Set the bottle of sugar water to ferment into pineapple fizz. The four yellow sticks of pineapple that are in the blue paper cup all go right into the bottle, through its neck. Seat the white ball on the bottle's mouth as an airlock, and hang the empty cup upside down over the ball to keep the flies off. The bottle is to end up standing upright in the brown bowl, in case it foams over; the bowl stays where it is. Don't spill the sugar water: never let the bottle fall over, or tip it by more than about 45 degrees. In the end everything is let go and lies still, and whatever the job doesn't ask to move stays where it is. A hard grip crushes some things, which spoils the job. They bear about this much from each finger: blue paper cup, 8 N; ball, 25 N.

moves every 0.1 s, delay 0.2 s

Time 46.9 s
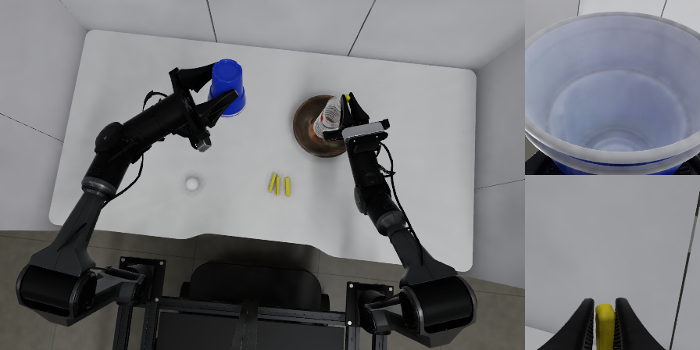C581 R545688325478501598598499522010 L484646315585477547457521588055

hold
hold
hold
R500499500500500500521
R500499500500500500521
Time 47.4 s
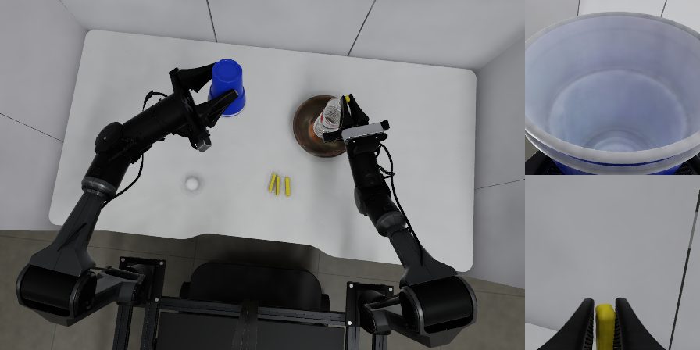C581 R545689324478502598598499522010 L484646315585477547457521588055

R501498495500500500512
R502497491
R501500472496499501531
R500503456492498502531
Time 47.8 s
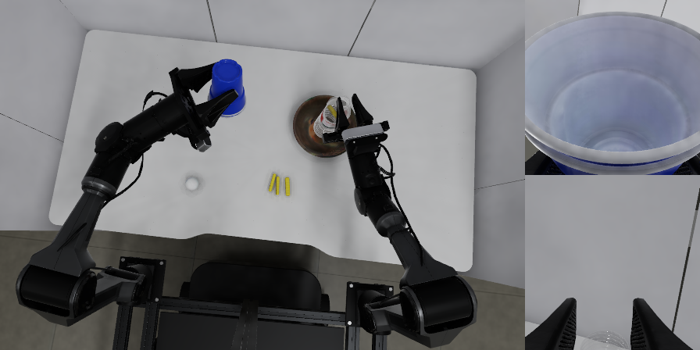C581 R546690324478503598598499522028 L484646315585477547457521588055

R491525453480496502518
R482547458470494502500
R474560469463494502500
R471562477460494502500
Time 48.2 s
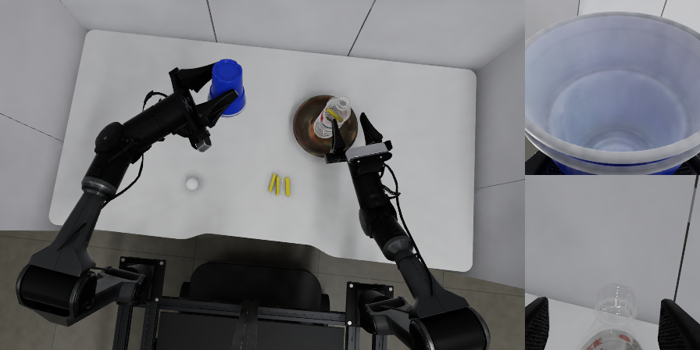C581 R546693311476514596597503523058 L484646315585477547457521588055

R470558483459496501500
R469553488460498499500
R468551487460498496500
R468549485460499494500
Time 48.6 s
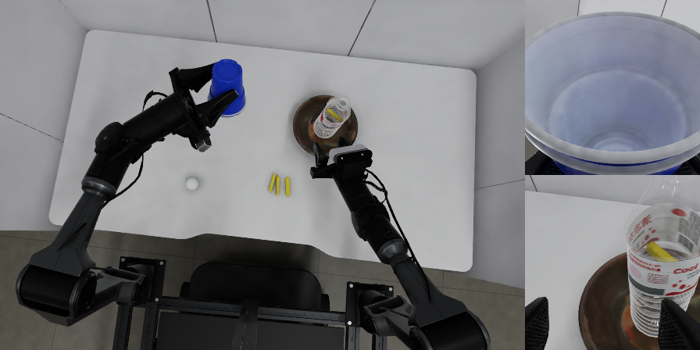C581 R537712304472553580596516524058 L484646315585477547457521588055

R470545483460501492500
R472542481461501489500
R475538477462502487500
R478534474463503485500
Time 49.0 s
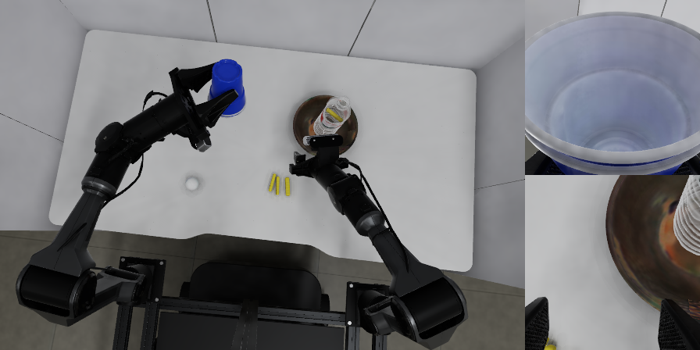C581 R527728300476584549597519515058 L484646315585477547457521588055

R482528471465504483500
R486522468467504481500
R494512476478502486500
R500504485488501492500
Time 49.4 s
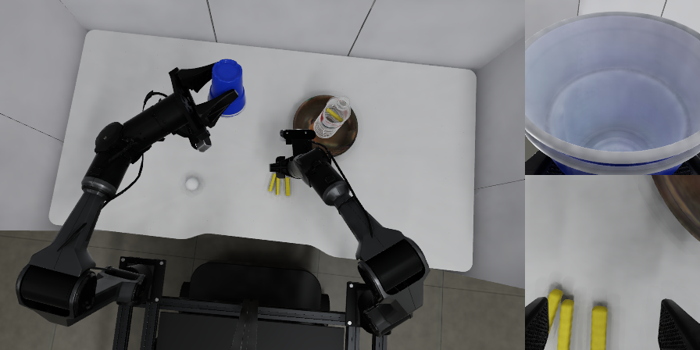C581 R518740293491599513599508506058 L484646315585477547457521588055

R503499494495500496500
R503498499498499497500
R502498499
R503498498
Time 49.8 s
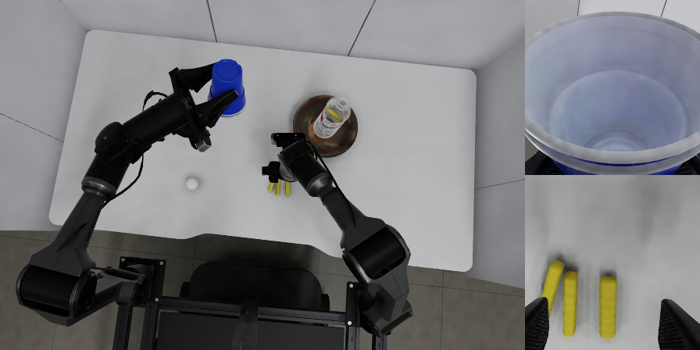C581 R517742288499600499600501504058 L484646315585477547457521588055

R503499499
hold
hold
hold
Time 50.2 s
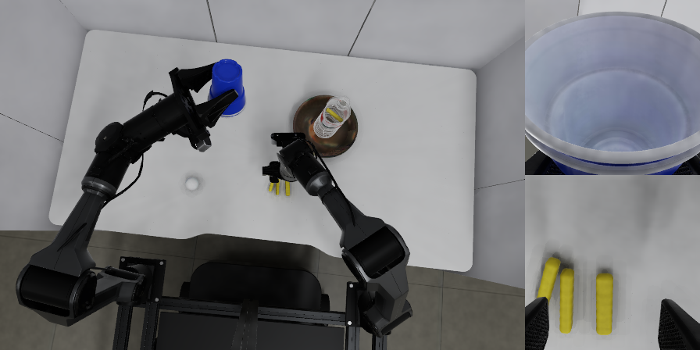C581 R517742288501600498600499504058 L484646315585477547457521588055

hold
hold
R499504499501500501463
R498507498501501501463
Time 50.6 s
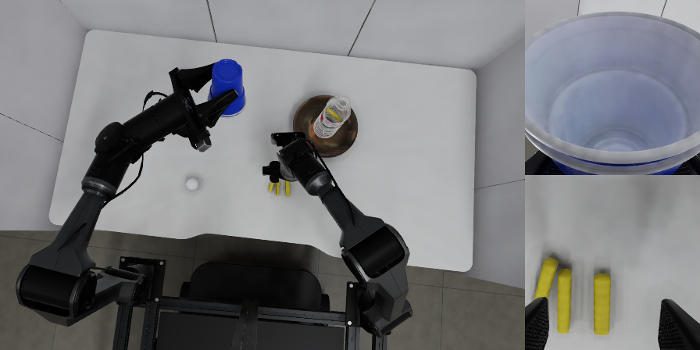C581 R518742288501600498600499504058 L484646315585477547457521588055

R498511496501501501476
R498513495501501501494
R498516494
R498519494
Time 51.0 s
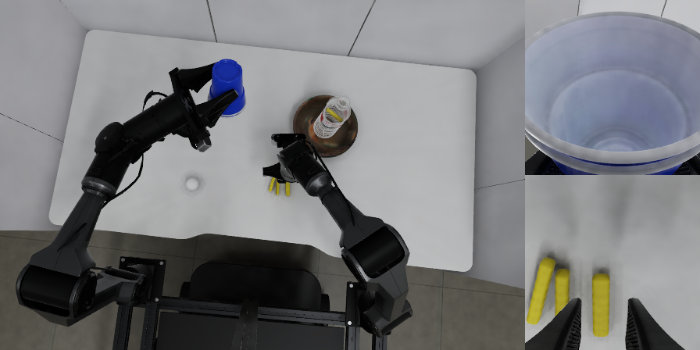C581 R518743287501600498600499504023 L484646315585477547457521588055

R498521496
R498521497
R499521498
R499520498
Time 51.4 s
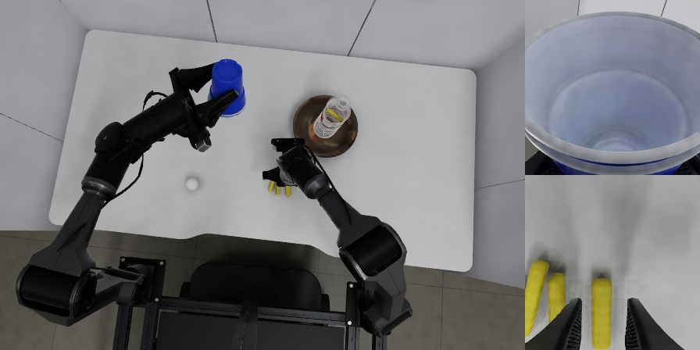C581 R518749286501600498600499504022 L484646315585477547457521588055

R499514499
R499508499
R499504499501501500484
R499503499501501500484
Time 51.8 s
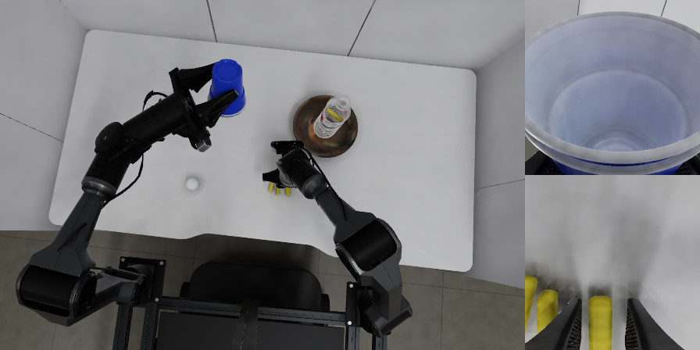C581 R518753286501600498600499504022 L484646315585477547457521588055

R499503499500501500494
R499503499500500501495
R499503499500500501495
R500503499500500501495
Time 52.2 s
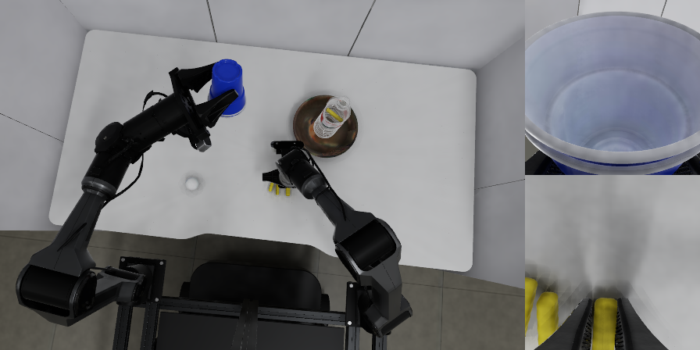C581 R518754286501600499600499503011 L484646315585477547457521588055

R501490499
R502478500
R504460511504500502490
R504443523509499505490
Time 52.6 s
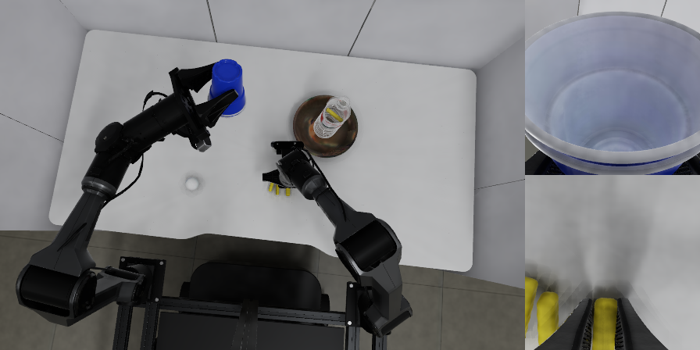C581 R518753286501600499600499503011 L484646315585477547457521588055

R506431537515497508490
R509426545519496509490
R515424544521496508490
R519423541522496507490
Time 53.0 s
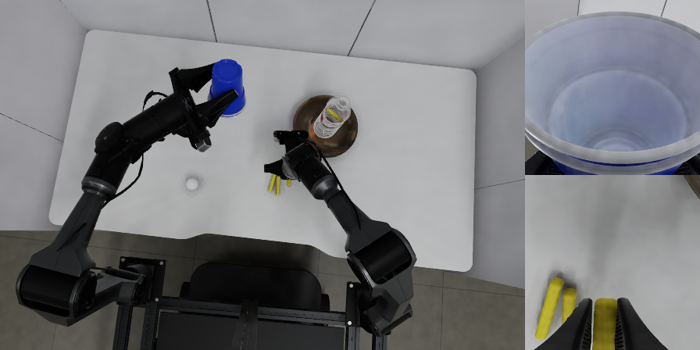C581 R518736295493599513600507506011 L484646315585477547457521588055

R526422535523495505490
R531421533524495504490
R538422528525495501490
R544423523526496499490
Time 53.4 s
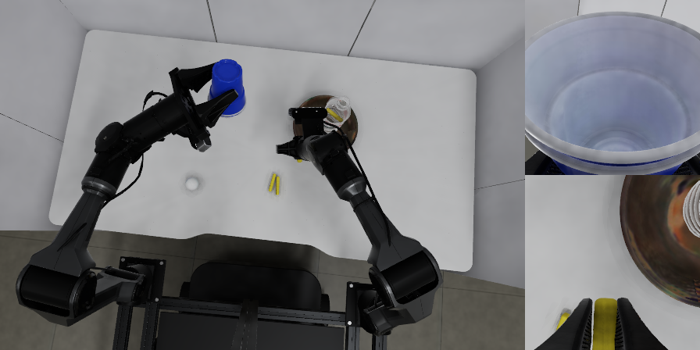C581 R523717305485594531599512511011 L484646315585477547457521588055

R549428514526496497490
R553434507525496495490
R547449500520497494490
R538461497515498494490
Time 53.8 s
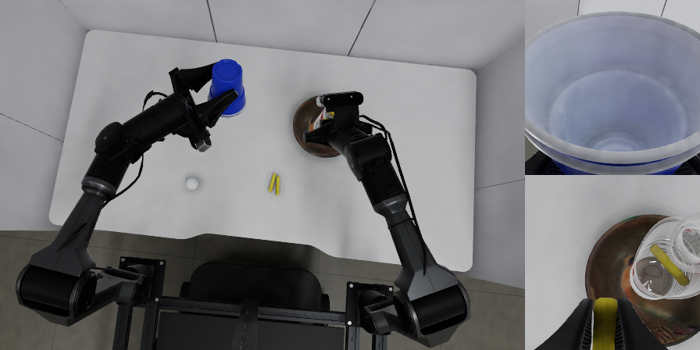C581 R537695312483582554598509518011 L484646315585477547457521588055

R522475497509499496490
R512484499506499497490
R506489499503500499490
R505490500
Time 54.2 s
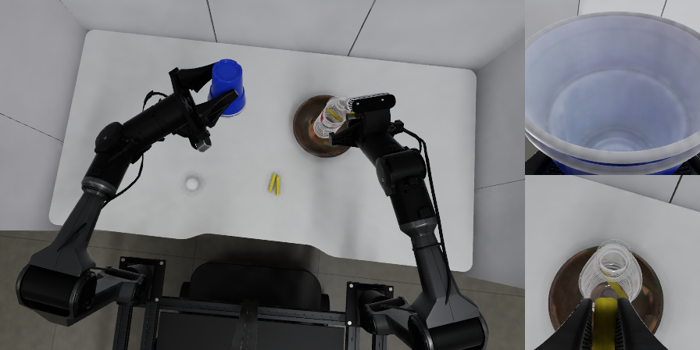C581 R547685312485575565598502521011 L484646315585477547457521588055

R505490500
R505489499
R504490499
R502493500
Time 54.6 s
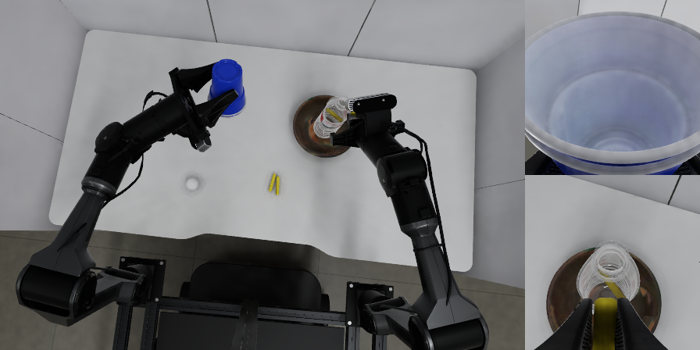C581 R548685312485574565598501521011 L484646315585477547457521588055

R501496500
R500498500
hold
hold
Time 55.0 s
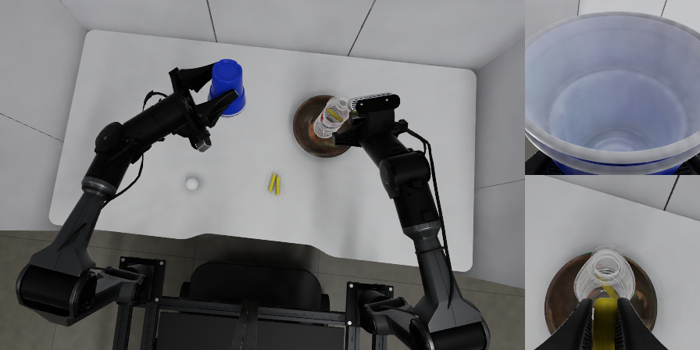C581 R548683312485573567598500521011 L484646315585477547457521588055

hold
hold
R496501512509499502490
R492502525517499504490
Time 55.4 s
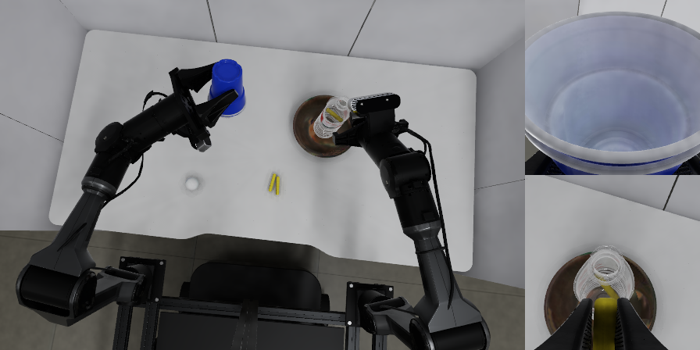C581 R549683312486573566598500521011 L484646315585477547457521588055

R491502532524498505490
R491502533527499506490
R492501528527499506490
R494500523527500507490
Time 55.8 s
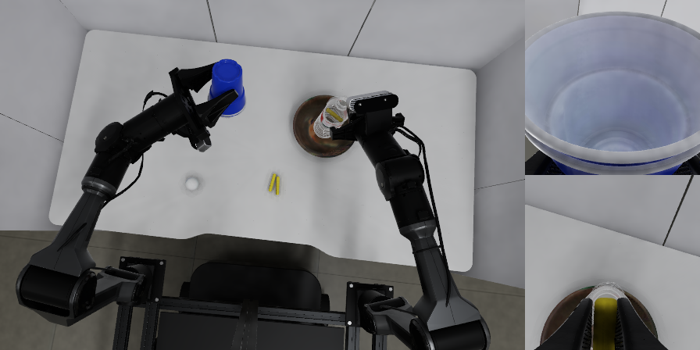C581 R546682320482556581597499523011 L484646315585477547457521588055

R497498515528500507490
R500495509528501507490
R503495501528502506490
R506494495527503506490
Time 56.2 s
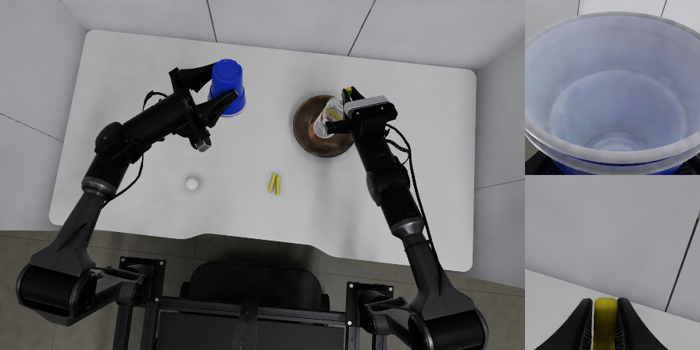C581 R544681325477527593597499524011 L484646315585477547457521588055

R506502495519503505490
R505510496511502503490
R503519498505501502490
R502525499
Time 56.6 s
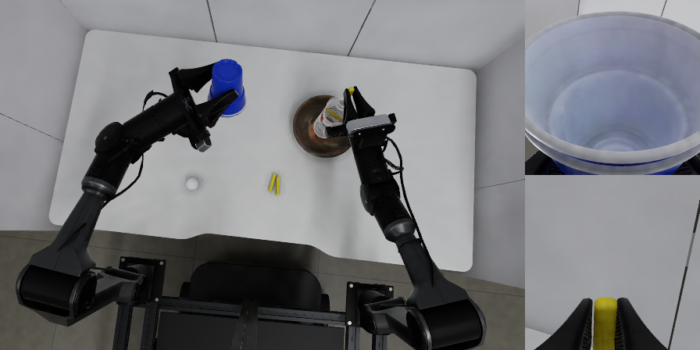C581 R545679324478505597598499522011 L484646315585477547457521588055

R502527500
R502528500
R502520500
R502513499
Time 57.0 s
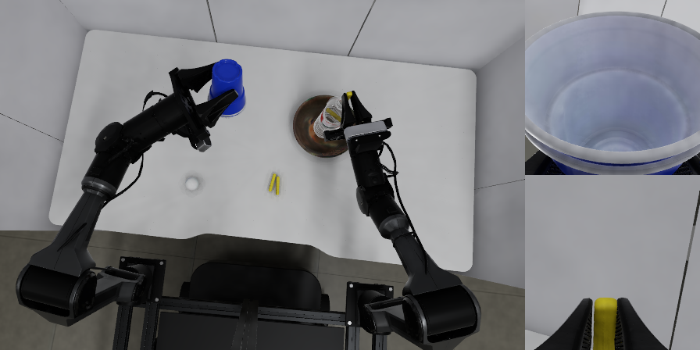C581 R545685324478501598598499522011 L484646315585477547457521588055

R502508499
R502507499
R502507499
R502508499
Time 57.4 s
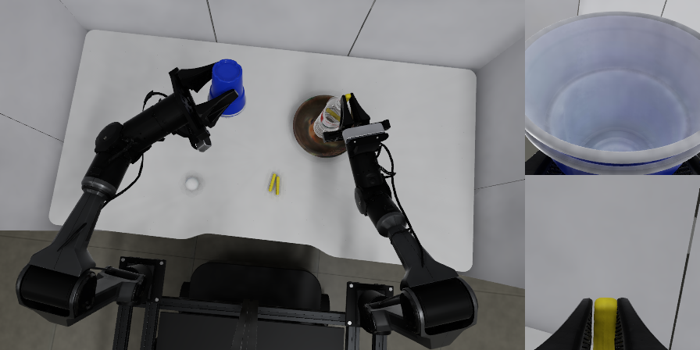C581 R545688324478501598598499522011 L484646315585477547457521588055

R502506499
R501504499
hold
hold
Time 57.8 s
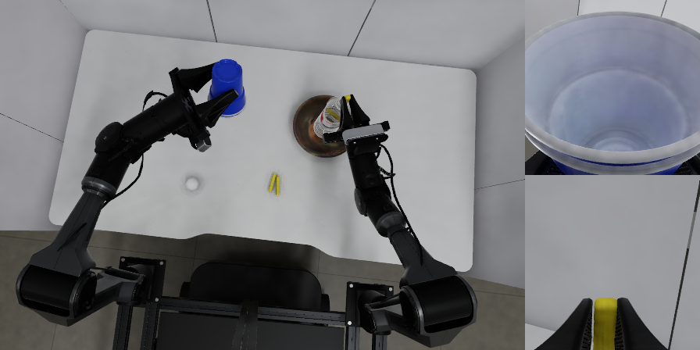C581 R546689324478501598598499522011 L484646315585477547457521588055

hold
hold
R500500500499500500519
R500500500500500500519
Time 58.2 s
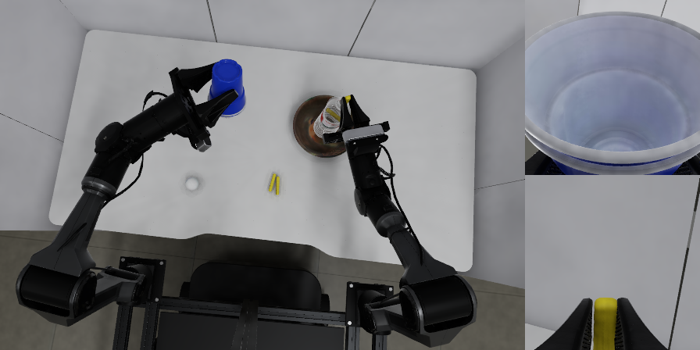C581 R546689324478501598598499522011 L484646315585477547457521588055

R501499497500500500514
R501498494
R499488483499499502532
R496475474499498504532
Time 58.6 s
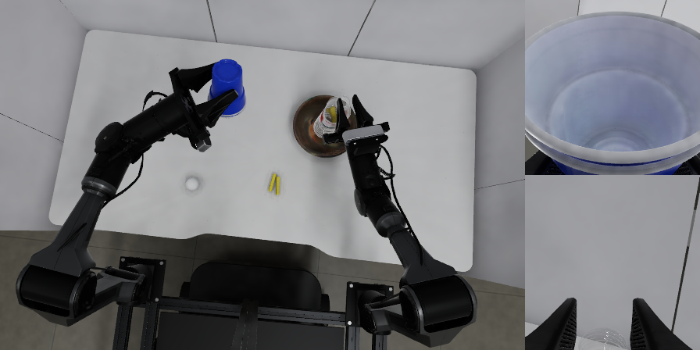C581 R546690324478502598598499522028 L484646315585477547457521588055

R477462491495494509518
R459456511491491513500
R446473521481490515500
R442491520474491515500
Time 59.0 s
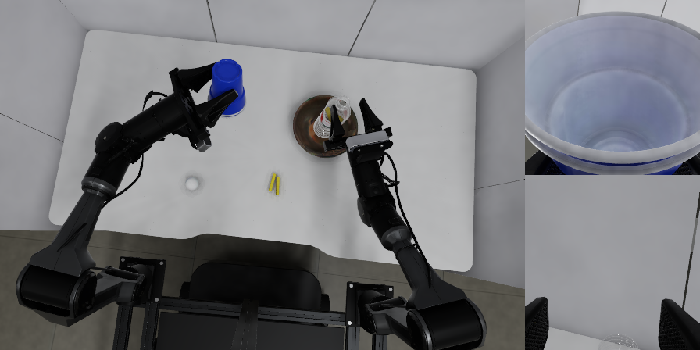C581 R543683320475503597597506524058 L484646315585477547457521588055

R445523511466493511500
R450545504463494507500
R457559493462496502500
R462565487462497500500
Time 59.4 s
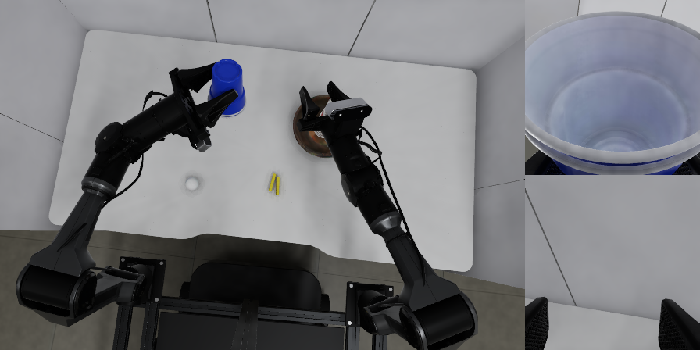C581 R525681326465525590592528528058 L484646315585477547457521588055

R468567479462500497500
R472567474464500494500
R477564467465502492500
R480562463465503491500
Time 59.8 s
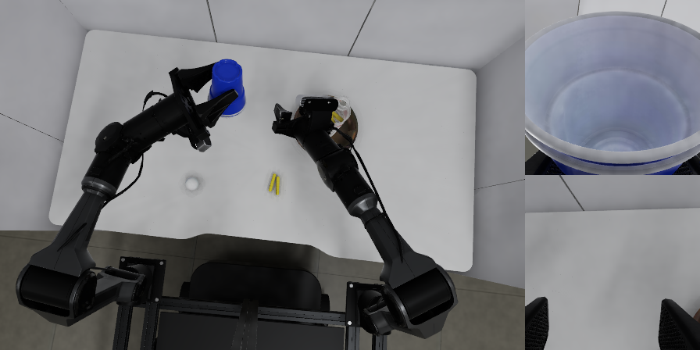C581 R513703321464561570591538514058 L484646315585477547457521588055

R485557458465504489500
R489553454466504487500
R494548449467505485500
R497543446467506483500
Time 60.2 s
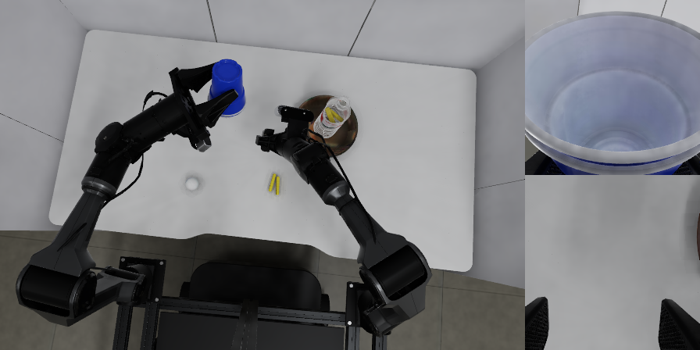C581 R507725309474587541595531496058 L484646315585477547457521588055

R501535448470506482500
R504527451473506482500
R504514468483504488500
R502504483492502493500
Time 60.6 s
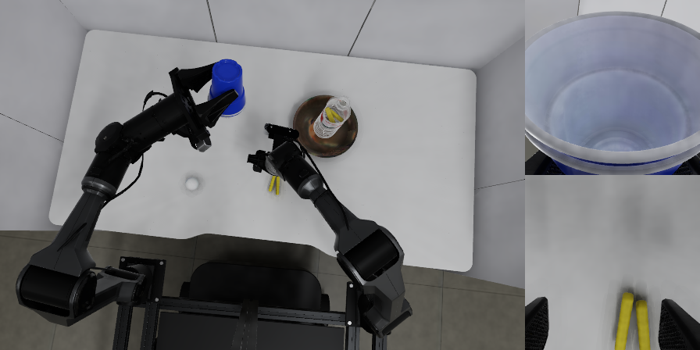C581 R506740292493599509598509482058 L484646315585477547457521588055

R501498494497500497500
R500496498
R501496498
R501497498
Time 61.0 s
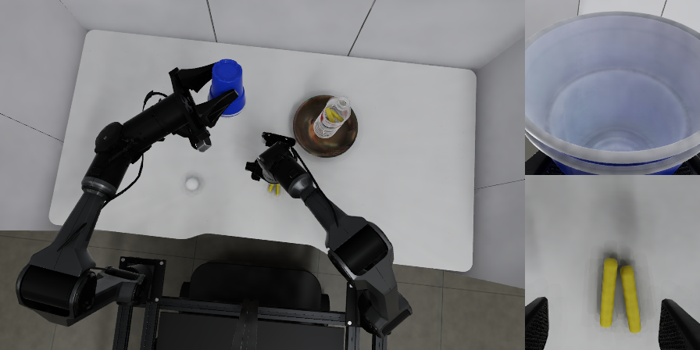C581 R507743287500600500598500479058 L484646315585477547457521588055

R501498498
R500498499
hold
hold
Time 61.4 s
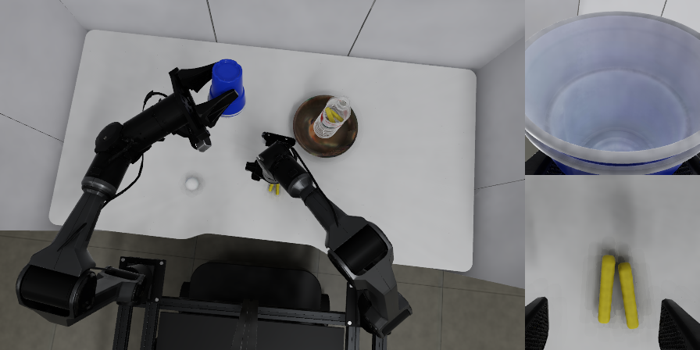C581 R507742286501600498598499479058 L484646315585477547457521588055

hold
hold
R502503506501502500460
R504506511501503501460
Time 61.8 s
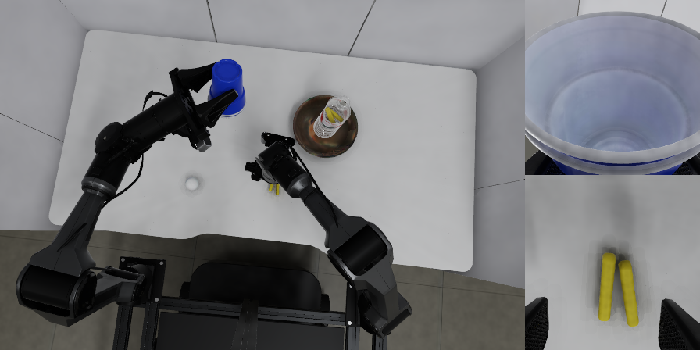C581 R507742286501600498598499479058 L484646315585477547457521588055

R505509514501504501469
R506511515501505501488
R506512516501506501500
R505514517501506501500
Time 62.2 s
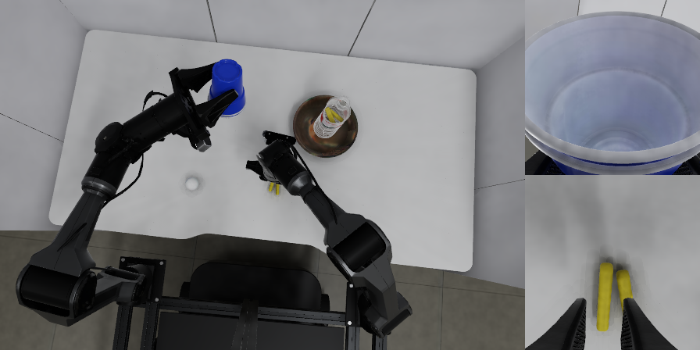C581 R508744288502600498597498478017 L484646315585477547457521588055

R503516514502504501500
R502518510502503501500
R501518507
R501519505
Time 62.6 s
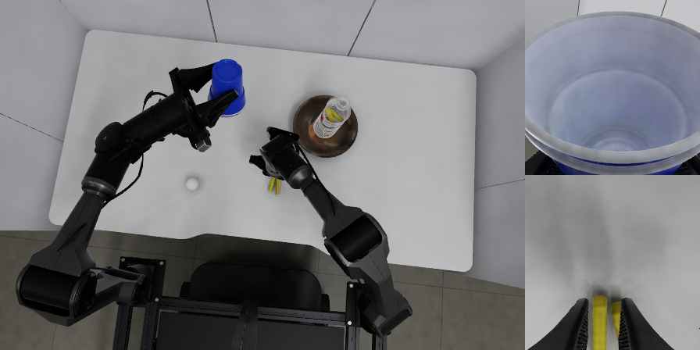C581 R509748291502600498596497473015 L484646315585477547457521588055

R503515503
R503510502
R501506496
R498504490
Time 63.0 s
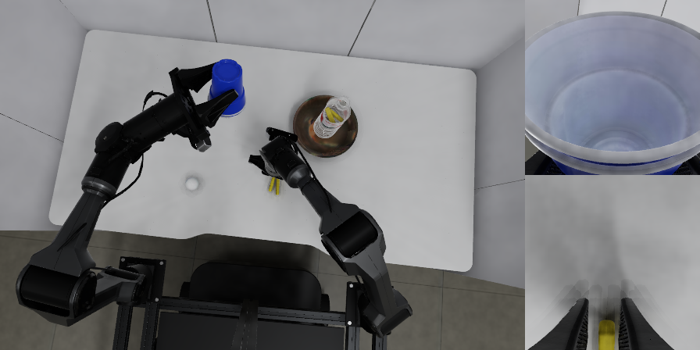C581 R508753292501600499596498473015 L484646315585477547457521588055

R497504487
R495502485
R497502489
R498502494
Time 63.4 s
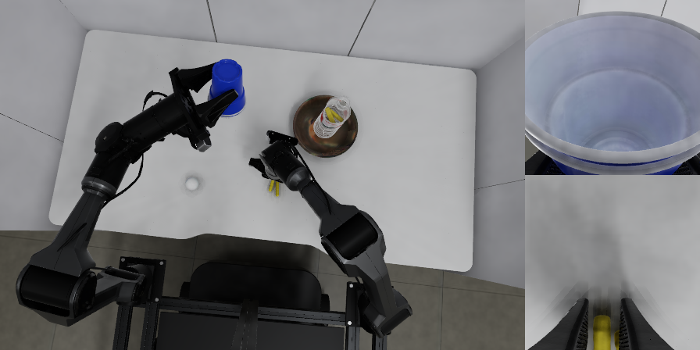C581 R508754290502600499596498472015 L484646315585477547457521588055

R500502498500500501491
R500502498500500501491
R500502498
R500501498
